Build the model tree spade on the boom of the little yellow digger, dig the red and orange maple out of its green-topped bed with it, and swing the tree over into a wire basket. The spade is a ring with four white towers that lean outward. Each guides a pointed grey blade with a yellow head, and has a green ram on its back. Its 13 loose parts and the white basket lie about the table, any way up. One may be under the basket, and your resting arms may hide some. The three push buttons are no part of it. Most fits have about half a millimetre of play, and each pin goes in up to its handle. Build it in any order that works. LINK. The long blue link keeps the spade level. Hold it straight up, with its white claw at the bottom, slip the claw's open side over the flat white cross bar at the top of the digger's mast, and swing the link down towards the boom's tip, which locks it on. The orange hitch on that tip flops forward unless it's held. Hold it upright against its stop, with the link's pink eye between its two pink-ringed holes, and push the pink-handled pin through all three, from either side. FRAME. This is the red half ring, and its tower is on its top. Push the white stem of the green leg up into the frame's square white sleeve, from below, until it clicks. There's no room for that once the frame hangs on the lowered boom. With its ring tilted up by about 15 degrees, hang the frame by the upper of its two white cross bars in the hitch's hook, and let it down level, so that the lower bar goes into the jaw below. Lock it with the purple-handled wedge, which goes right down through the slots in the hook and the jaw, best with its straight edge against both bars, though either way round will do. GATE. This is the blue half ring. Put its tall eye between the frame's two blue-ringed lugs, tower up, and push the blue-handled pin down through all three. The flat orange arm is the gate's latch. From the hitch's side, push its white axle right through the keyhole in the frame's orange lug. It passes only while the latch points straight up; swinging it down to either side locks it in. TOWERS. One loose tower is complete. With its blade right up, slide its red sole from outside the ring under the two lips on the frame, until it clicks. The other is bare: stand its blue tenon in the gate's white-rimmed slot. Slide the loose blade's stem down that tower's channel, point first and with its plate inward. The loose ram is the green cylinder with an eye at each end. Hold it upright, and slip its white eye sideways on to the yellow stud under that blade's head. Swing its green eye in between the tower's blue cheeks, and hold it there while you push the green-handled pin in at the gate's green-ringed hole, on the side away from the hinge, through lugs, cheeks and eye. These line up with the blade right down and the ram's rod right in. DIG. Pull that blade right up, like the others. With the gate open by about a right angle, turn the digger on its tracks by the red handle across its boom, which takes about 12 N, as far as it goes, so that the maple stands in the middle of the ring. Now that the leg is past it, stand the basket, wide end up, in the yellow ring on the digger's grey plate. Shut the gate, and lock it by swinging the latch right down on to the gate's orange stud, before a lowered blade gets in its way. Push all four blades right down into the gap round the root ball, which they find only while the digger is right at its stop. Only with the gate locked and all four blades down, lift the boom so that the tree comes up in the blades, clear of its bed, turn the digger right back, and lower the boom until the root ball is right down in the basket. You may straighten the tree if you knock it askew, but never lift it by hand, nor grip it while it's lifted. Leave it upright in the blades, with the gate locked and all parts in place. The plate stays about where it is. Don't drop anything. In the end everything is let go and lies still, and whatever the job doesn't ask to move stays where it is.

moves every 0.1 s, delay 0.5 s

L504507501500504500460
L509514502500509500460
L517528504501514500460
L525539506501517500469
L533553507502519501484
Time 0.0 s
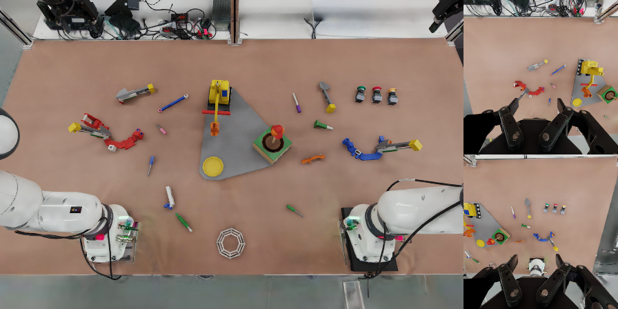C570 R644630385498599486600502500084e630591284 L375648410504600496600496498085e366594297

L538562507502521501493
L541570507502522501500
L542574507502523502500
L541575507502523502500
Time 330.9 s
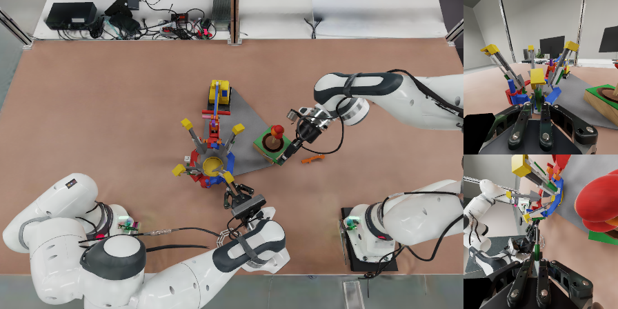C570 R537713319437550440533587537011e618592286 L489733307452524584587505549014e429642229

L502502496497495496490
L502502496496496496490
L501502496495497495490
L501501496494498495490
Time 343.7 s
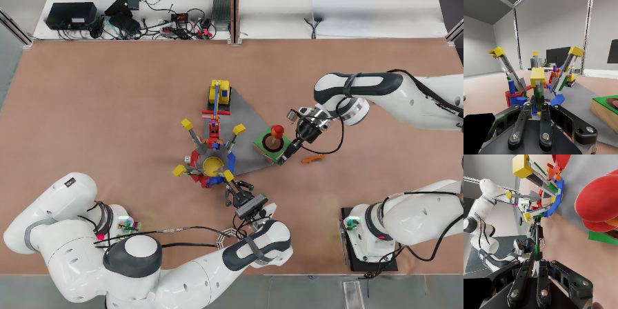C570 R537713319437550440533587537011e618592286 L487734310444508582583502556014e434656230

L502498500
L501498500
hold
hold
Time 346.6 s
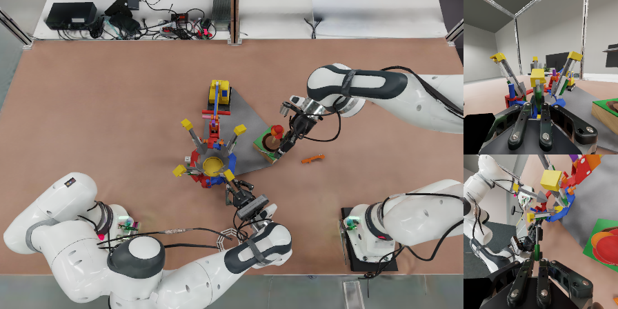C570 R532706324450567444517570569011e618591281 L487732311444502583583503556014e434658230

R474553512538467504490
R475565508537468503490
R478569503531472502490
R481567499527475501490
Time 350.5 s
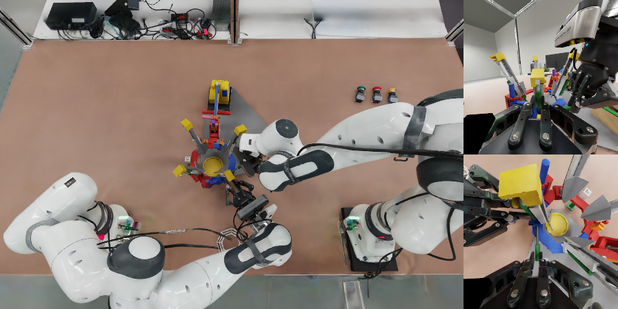C570 R504743328468595499445482582011e595601291 L488732310444502583583503555014e434658229

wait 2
R498500499
R497500498
R496500498
R495500498
R494500498
R493500498
R494500499
R494500499
R495500500
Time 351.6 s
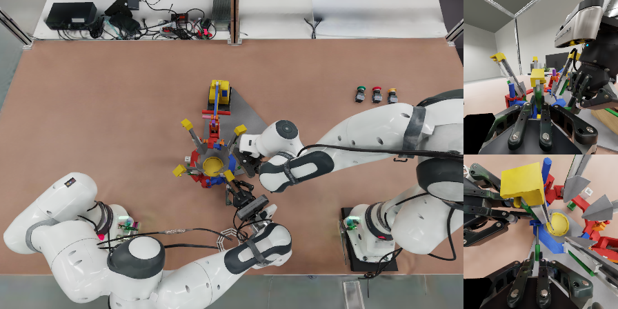C570 R504743327468595500445482581011e595601291 L487732310444502583583503555014e434658229

R495500500
R495500500
R495500500
R496500500
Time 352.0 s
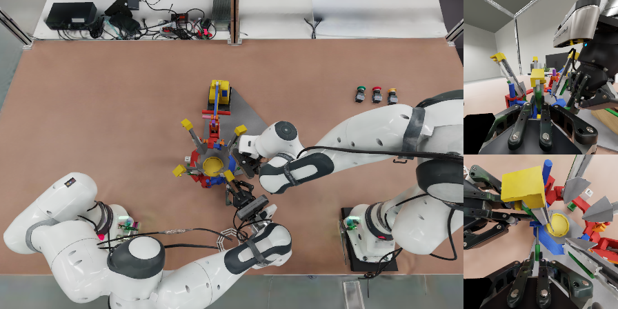C570 R504743327468595500445481582011e594601291 L487732310444502583583503555014e434658229

R497501501
R498501501
hold
hold
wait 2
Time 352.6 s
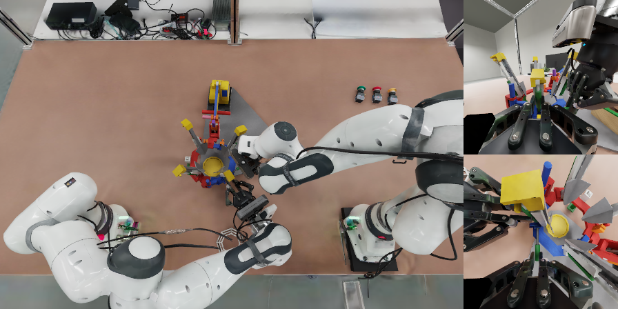C570 R503743326468595500445481582011e594601291 L487732310444502583583503555014e434658229

R499500499
R498500498 L499500500501499500490
R496500498
R495500497
R494500496
R493500495
R493501495
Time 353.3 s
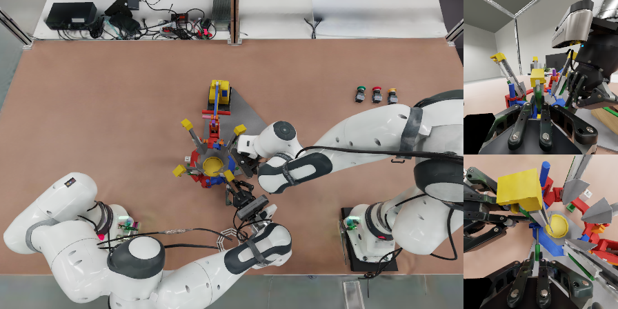C570 R502743327468595500445482582011e594601291 L487732310444502583583503556014e434658229

R494501496
R494500496 L500502500
R493500494 L501502500
R491500493
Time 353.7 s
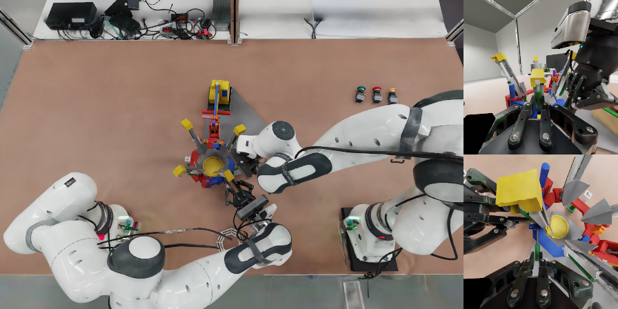C570 R501743326468595499445482582011e593601291 L487732310444501583583502556014e434658230

R490500493
R493500495
R493500496
R494500496
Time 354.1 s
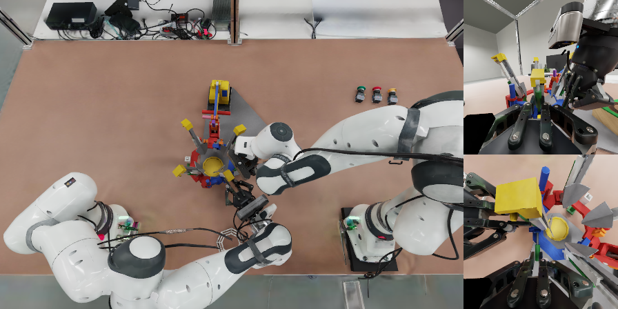C570 R500743325468595499445482582011e592602290 L487732310444501583583502556014e434659230

R495500497
R494500496
R494500496
R494501496
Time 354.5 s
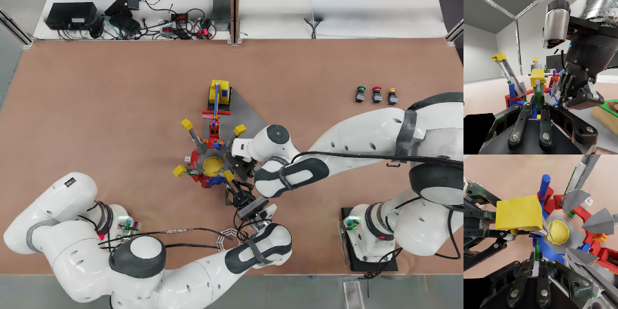C570 R497743323468595499445482582011e591602290 L487732311444500583583502556014e435659230

R493501496
R495501497
R495501497
R496501498
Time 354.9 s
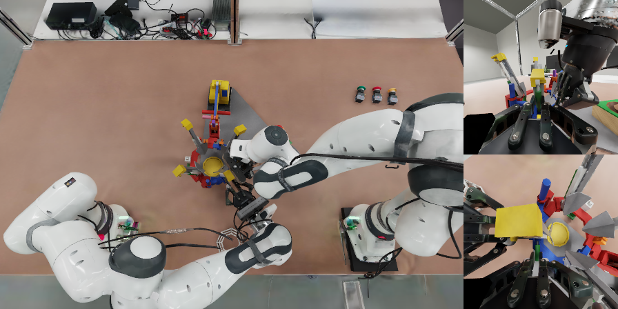C570 R496743322468595499445482582011e590602289 L487732310444500583583502556014e435659230

R497501498
R497501499
R497501499
R497501499
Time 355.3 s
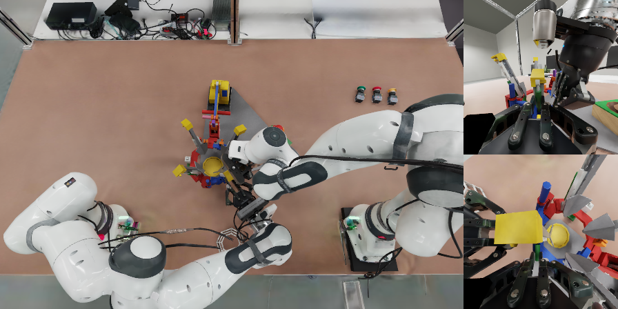C570 R495743321468595499445482582011e590603289 L487732310444500583583502556014e435659230

R497501499
R498501499
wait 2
R499500500500499500514 L500500500500500500514
R499500500500499500512 L500500500500500500512
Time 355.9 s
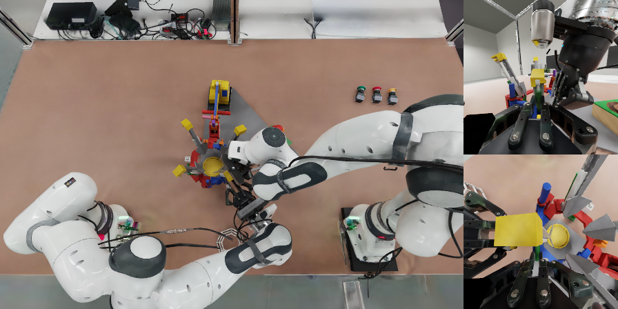C570 R494743321468595499445482582011e590603289 L487732310444500583583502556014e435659230

R499500500500499500512 L500500500500500500512
R499500500500499500505
L497501501
R503498500 L496501501
R503498500 L496501501
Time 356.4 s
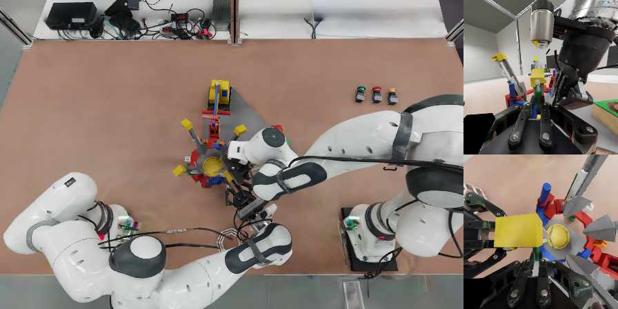C570 R494743321468595499445482582019e589603289 L488732310444501583583502556022e435659230

R503498500 L496501501
R503498500 L496501501
R503498500 L496501501
R503498500 L497501500
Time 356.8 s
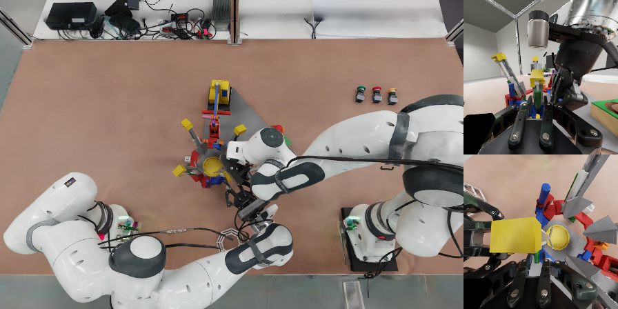C570 R493744321468595499445482581024e589603289 L488732310444501583583502556026e435659230

R503498500
R503498500
R503498500
R503498500
R503498500
R503498500
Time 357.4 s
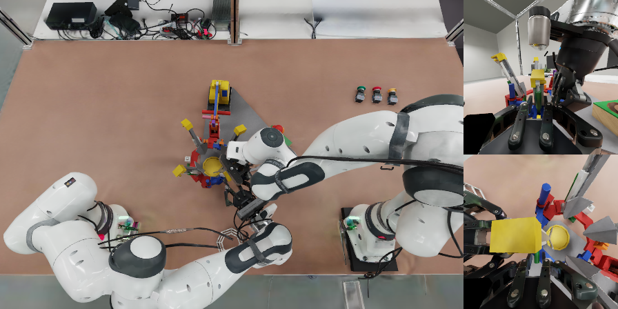C570 R493744321468595499444482581024e589603290 L487732311443501582582502557026e435659230

R503498499
R502498499
R501499499
hold
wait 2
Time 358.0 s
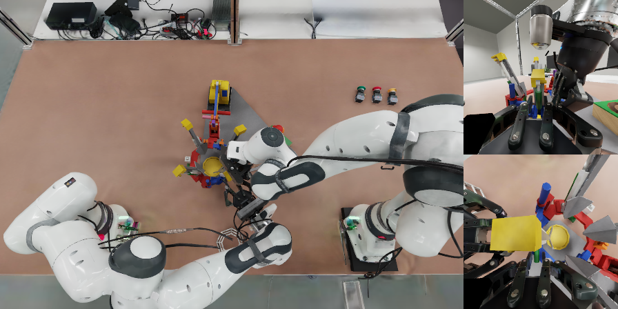C570 R494744321468595499444482581024e589603289 L487732310444501583583502556026e435659230

hold
L505500494
L510500487
L516499478
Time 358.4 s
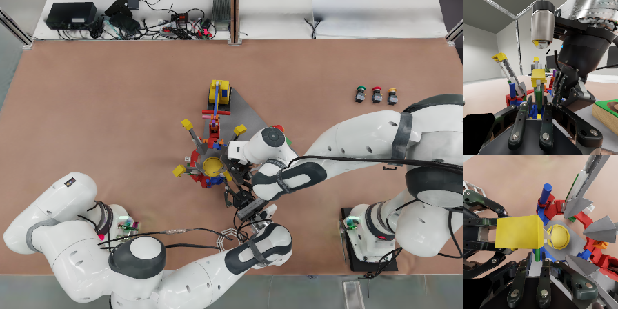C570 R494743321468595499444482581024e590603289 L487732310444501583583502556026e434659229

L520498471
L517490469498498496506
L512484469496497493506
R502492500 L500471468492495486506
R505484500 L488458465489493480500
R508473500 L467451462487491475500e455408486
R511464500 L448450461484491472500e437390489
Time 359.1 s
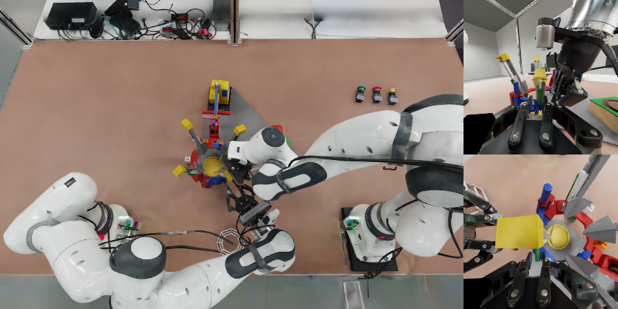C570 R494743321468595499444482581024e590603289 L491732303444503583583501556026e434659229

R513452497504492499528 L429456466483491472500
R514444494508485497528 L416462471483492472500
R512435490513474495527 L413466488483492475500
R511429488517467494515 L417467502483493476500e403391567
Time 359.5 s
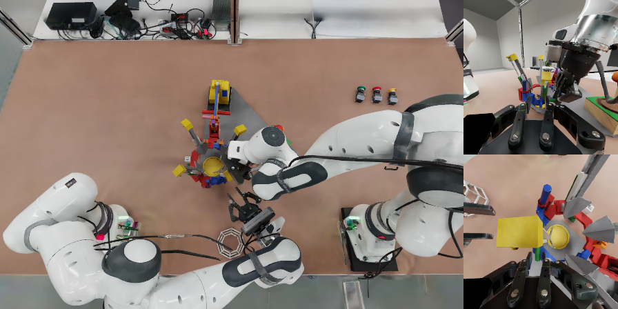C570 R494741321468595499444482581024e592601288 L491724293442518579580494560032e428649227

R506432484519461494500 L427464525484494479500e409402606
R501437481521458493500 L439460543485495485500
R498458484515469496500 L458476532487498490500
R495477489508482498500 L474495516489500492500e470468622
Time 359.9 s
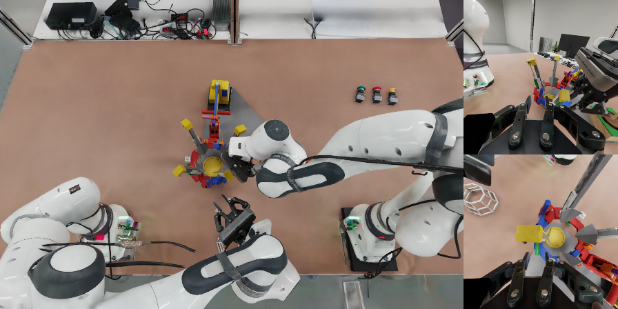C570 R496727320471596500434480572048e601596282 L474709284445543571571481567032e409620229

R492482490510478497500 L476486524490499488500e449480595
R490479489514469494500 L474463541494498482500e423488575
R486475483518461493500 L468446563496496477500e396496567
R483470479520457493500 L461434582497494473500e373505569
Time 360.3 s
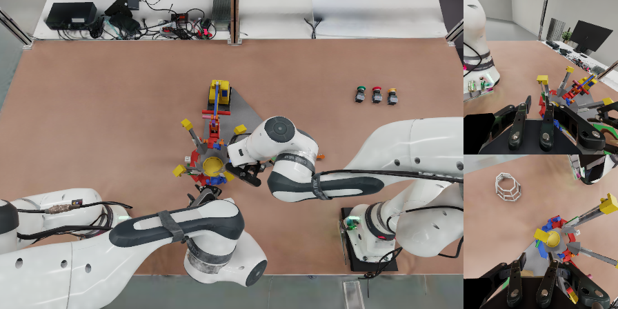C570 R499708316476597508411475537052e611592274 L456696293448559562563477574032e388598249

R483479480520458494500 L459433600493491466500e351518573
R484490483519459494500 L457436609489489460500e337532572
R486504488516464494500 L462455608484488455500e340546560
R486513491514468495500 L470478598481490454500
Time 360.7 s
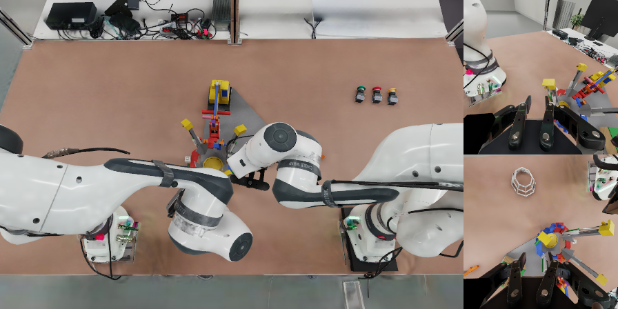C570 R498704313479597514403477509052e615591271 L450698295449569552562487578032e378592277

R486517493511476497500 L483500588482491456500
R484518493507481498500 L493511584484492460500
R485514493503487500500 L500514584486491463500
R485509494501492501500 L502513587487490464500
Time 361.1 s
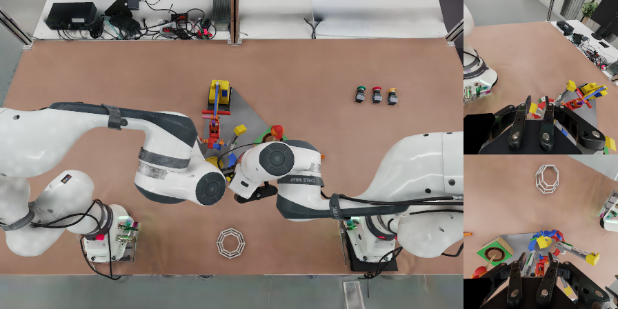C570 R495699308478595524407488465052e616591269 L442683324465585540547479586032e352596292

R486505495500495502500 L506517588488490467500
R487503495500496502500 L508520588489490469500e481540531
R487503495500497502500 L516530578492492474500e494536539
R487503495500497502500 L526538567493493479500
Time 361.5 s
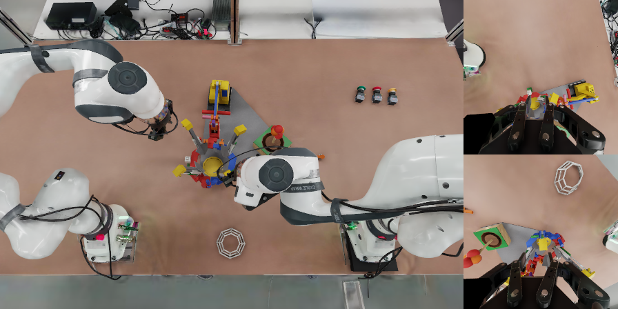C570 R495703308478593529416497446052e614591270 L438687349503599514529486595032e321611303

R489503495 L535544550496495485500
R491503497 L540547541499497490500
R493501500 L536542535501498494500
R495499502 L530535533503498496500
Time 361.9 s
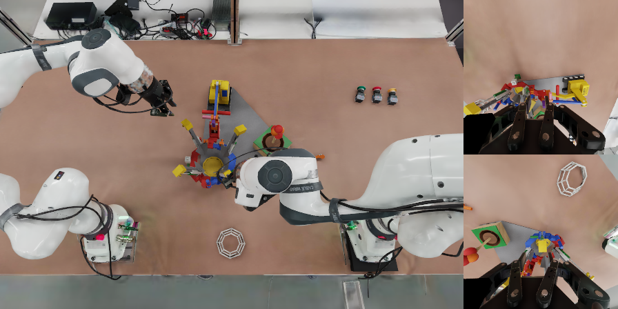C570 R494704308478593529417497444052e613591270 L440698371534594499515495599032e314622312

R497499502 L520522531503498497500
L513513530504497497500
L505502527504497498500
R502499499 L501495524505497498500
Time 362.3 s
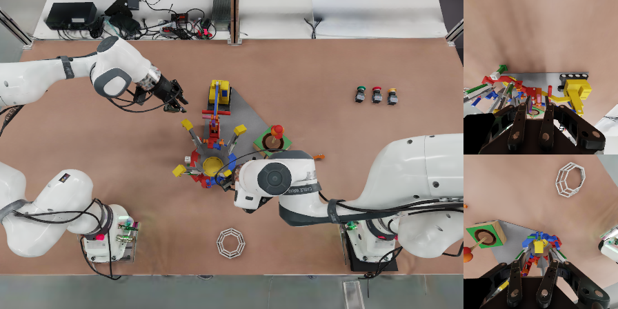C570 R492705306476593528419496442052e612591271 L450717380547588493511503599032e318631324

R502499499 L498490521505497499500
R502499499 L497489520505497499500
R502499500 L497489519505498500500
R502499500 L497489519505498500500
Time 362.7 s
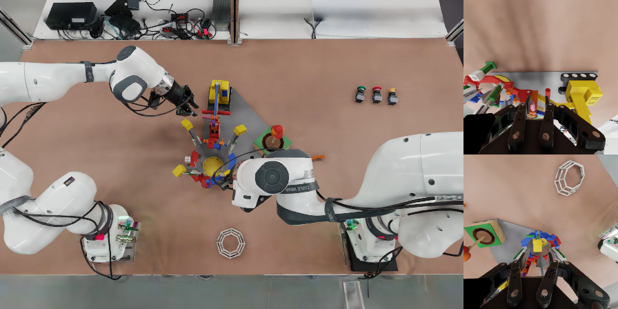C570 R491705307475593528419496442052e611592271 L457726383549587491511504599032e324635332

R502499500 L497490515503497500500
R502499500 L499491509
R502499500 L500493503
R502499500 L499497499
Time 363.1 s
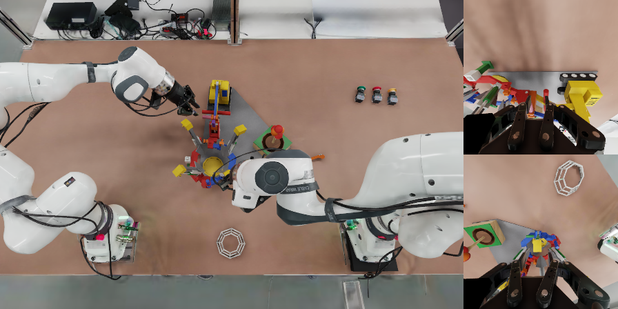C570 R491705307475593528418496442052e611592271 L457726384549587492511503599032e324636333

R502499500 L498499497
R502499500 L498501497
R502499500 L498502497
R502499500 L499502497
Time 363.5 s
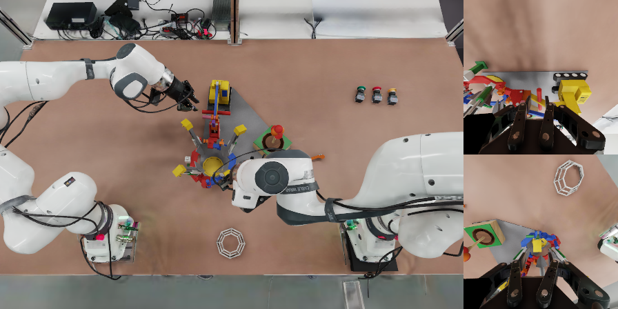C570 R491705307475593528418495443052e611592271 L457724388549587496509499600032e324636333

R502499500 L499501497
R502499500 L500500498
hold
hold
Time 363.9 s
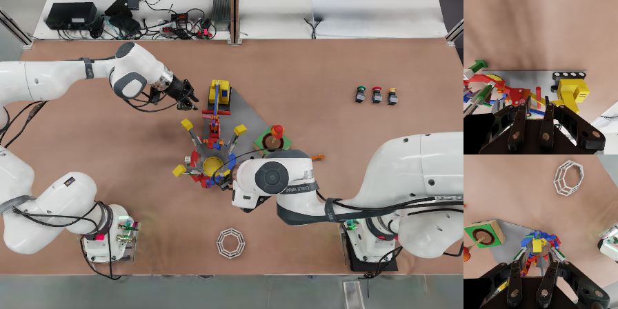C570 R491705307475593528418496443052e611592271 L456724389550587496508500600032e324636333

hold
hold
hold
hold
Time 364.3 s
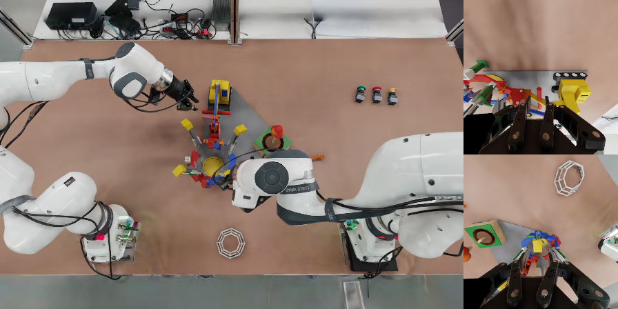C570 R491705307476593528418496443052e611592271 L457724388550587496509500600032e324637333

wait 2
R500508502 L503507500
R498515504 L507513500
R495522506 L511521500
R491528508 L515525501
R488526508 L516522502
R486527508 L517519503e520500512
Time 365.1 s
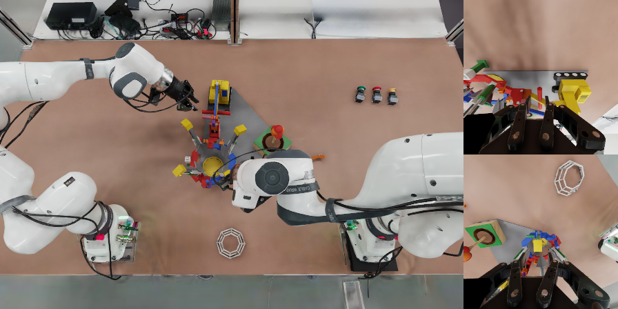C570 R491704307476593528418496443052e611592271 L456724388550587495509500600032e324637333

R485525508 L516516506e519499511
R485522508 L514515509
R484519508 L512514510
R485515507 L509510510
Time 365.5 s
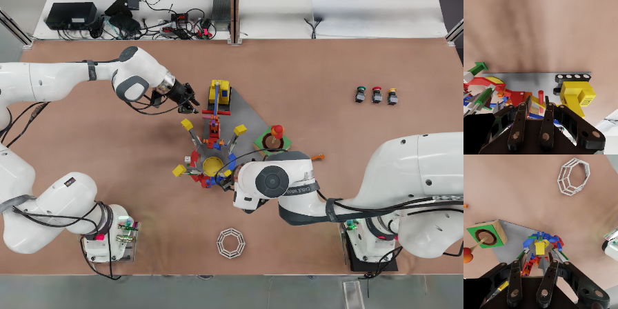C570 R492709308477593530418498443052e610592272 L458729386548587495509501600032e325638335

R484514507 L508509510
R484514507 L508509510
R483515507 L509511509e518493506
R483516507 L509513509e520492506
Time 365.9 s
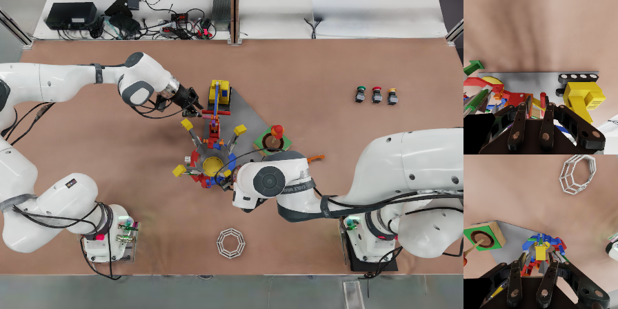C570 R492714309477593530418498443052e607593274 L461733385550587494510501600032e328639337

R484514506 L508512507
R485511506 L506508507
R486509505 L503504508
R486507505 L502502508
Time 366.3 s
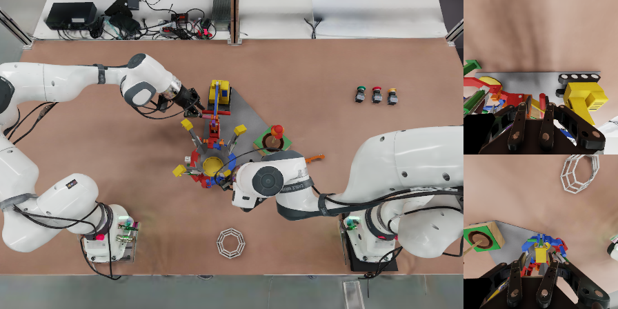C570 R492715309477593530418498443052e605593275 L462734385550587494510501600032e330639338

R486507505 L501502508
R487507505 L501502507
R488507504 L501501505
R491507503 L500500503
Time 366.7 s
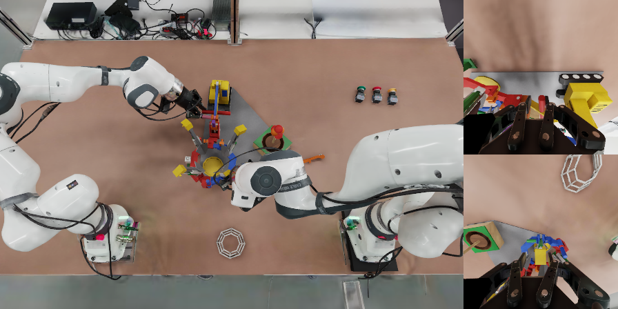C570 R491717310478593530418498443052e604594276 L464737385551586494509501600032e332639339

R495504501
R498501500
R501498499 L498501499
R502496499 L499502498
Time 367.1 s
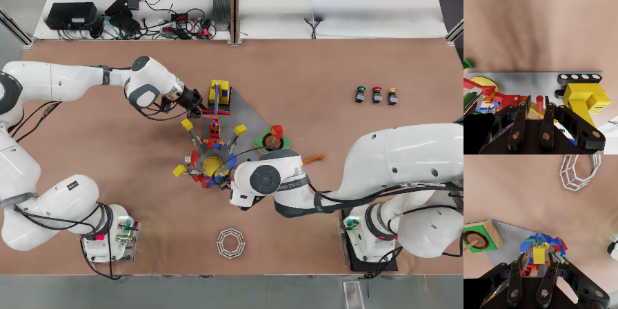C570 R489718311476593529418496443052e602595277 L464737387550587496508500600032e334638339

R503496499 L500501498
R503497499 L501500497
R503497499 L502499497
R503497499 L502499497
